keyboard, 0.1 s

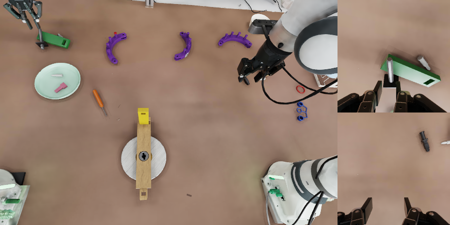R 341 499 355, -1 100 0, 100 1 6, 58. L -536 622 655, 9 93 -37, 97 1 25, 28. Camera 706, 10 92 39, 99 -10 0

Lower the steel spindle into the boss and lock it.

R> x1 L> d1 f5 s2
